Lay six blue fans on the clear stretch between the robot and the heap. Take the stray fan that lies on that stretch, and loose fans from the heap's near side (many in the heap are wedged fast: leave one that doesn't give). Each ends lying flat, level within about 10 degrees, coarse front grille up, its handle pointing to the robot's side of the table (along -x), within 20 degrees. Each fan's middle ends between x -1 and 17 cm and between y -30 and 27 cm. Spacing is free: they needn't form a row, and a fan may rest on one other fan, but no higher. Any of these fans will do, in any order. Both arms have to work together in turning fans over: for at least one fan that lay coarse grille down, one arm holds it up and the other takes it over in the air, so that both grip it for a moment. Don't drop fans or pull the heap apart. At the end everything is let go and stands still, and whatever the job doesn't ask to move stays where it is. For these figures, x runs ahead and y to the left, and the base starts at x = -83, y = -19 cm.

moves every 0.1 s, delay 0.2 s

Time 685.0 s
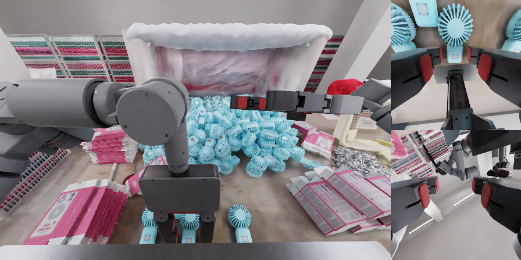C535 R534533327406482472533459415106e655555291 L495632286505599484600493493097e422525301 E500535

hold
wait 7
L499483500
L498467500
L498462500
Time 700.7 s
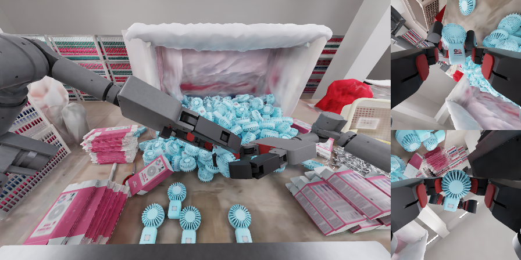C535 R520579316407497464532449420051e651569294 L519568326584554505458559569106e375552309 E500535

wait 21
L489493500502499502500e494492497
L467480500506497504500e482480492
L462478500507497503500e479481490
L480489501504498502500e489491494
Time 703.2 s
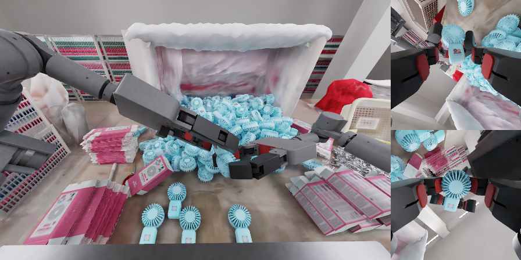C535 R520579316407497464532449420051e651569294 L516566325583555507457556571106e374551309 E500535

L495498501
hold
hold
hold
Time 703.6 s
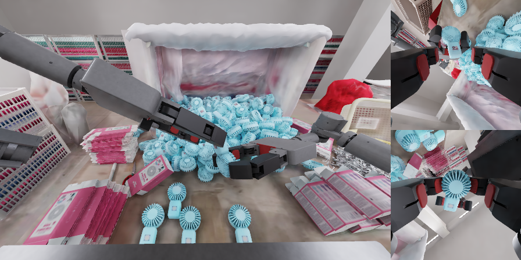C535 R520579316407497464532449420051e651568294 L508561326582557512454552572106e369546306 E500535

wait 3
R499501495503498500490e497499503
R496506481511493498490e493494507
R494515464523487496490e489485511
R497526453534481495490e485477515
R505538452542475493490e480469516
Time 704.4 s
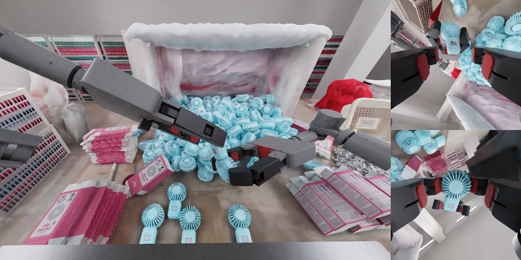C535 R519582310409503458537458417051e649566295 L508561325582557512454552572106e369546306 E500535

R516548461548471491490e476462516
R528554478551467490490e474456513
R539553501552464489490e471452510
R547545526552463487490e471450504
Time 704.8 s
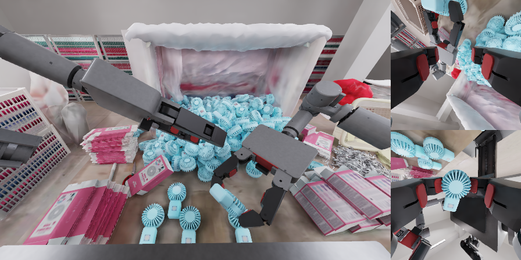C535 R523599292432545442567506426051e641553301 L508561325582557512454552572106e369546306 E500535

R550529547549464485490e472450499
R547512560544466484490e472454495
R541495564539470484490e475459491
R532484559532475485490e480466490
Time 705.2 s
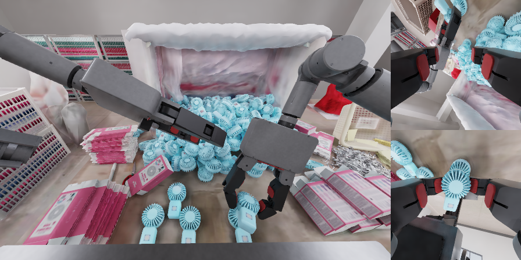C535 R543615305473591468596524486051e629533303 L508561325582557512454552572106e369546306 E500535

R523481545523482488490e485475491
R513486527514490493490e492485494
R505494511505497497490e498495497
R501499502
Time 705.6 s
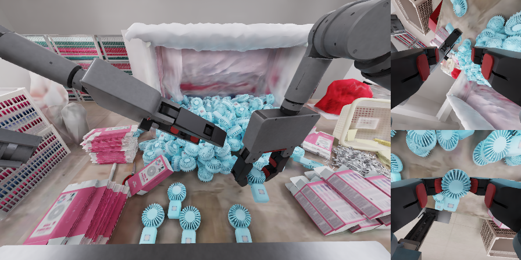C535 R555609326495600504597504525051e621520300 L508561326582557512454552572106e369546306 E500535

hold
hold
hold
hold
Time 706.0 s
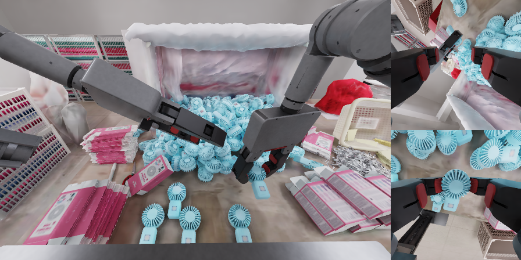C535 R555608327497600506596501527051e620518299 L508561326582557512454552572106e369546306 E500535

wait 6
R500506500502500499490
R500512501505501498490
R501513501505501497490
R501513500505501497490
R501513500505501497490
R500513501505500497490
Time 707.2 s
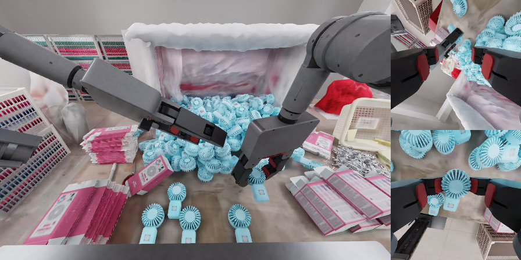C535 R556613327501599512597496526051e620518299 L508561326582557512454552572106e369546306 E500535

R500514501505501497490
R500514500505501497490
R500514500505501497490
R501513500505501497490
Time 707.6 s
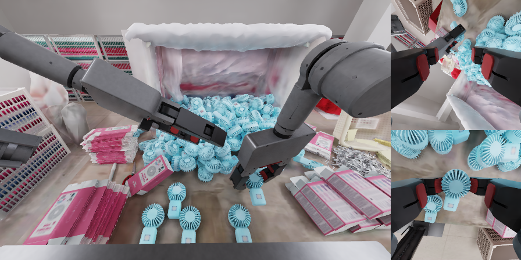C535 R556619328506598519597490524051e618518299 L508561326582557512454552572106e369546306 E500535

R501513500503500498490
R500513501
R500514501
R500510500e501498499
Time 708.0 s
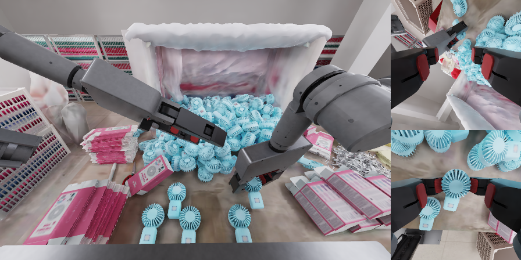C535 R556624328509596525596485522051e615517300 L508561326582557512454552572106e369546306 E500535

R500507500e500496497
R500507500
R500506500
R500505500
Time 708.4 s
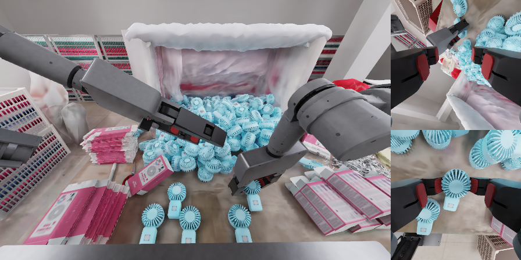C535 R556629328509597524596485522051e615518300 L508561326582557512454552572106e369546306 E500535

R500502500500500500540
R500500500500500500540
R500500500500500500540
R500500500500500500521
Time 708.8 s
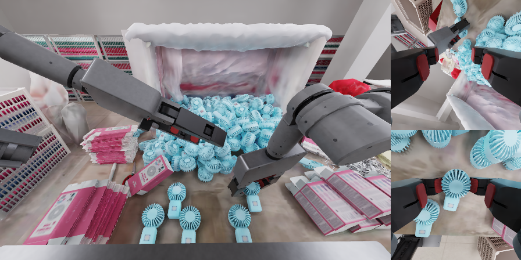C535 R557630328509597525596485522068e615518301 L508561326582557512454552572106e369546306 E500535

R500500500500500500528
R500500500500500500506
hold
hold
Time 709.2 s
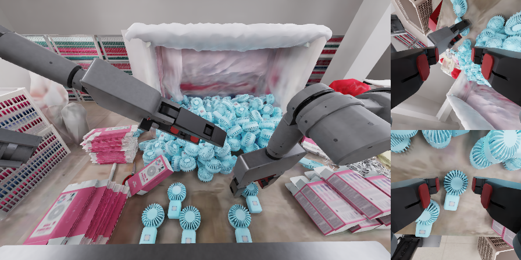C535 R557630328509596525596485522106e615518300 L508561326582557512454552572106e369546306 E500535

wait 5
R497484500
R495468499
R495462499e496480486
R495462498e495480486
R497478499
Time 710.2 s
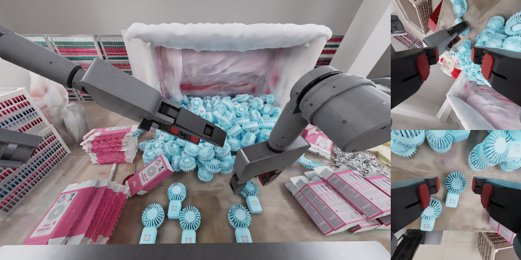C535 R555622328509597524596485522106e614515299 L508561326582557512454552572106e369546306 E500535

R499495500
hold
hold
hold
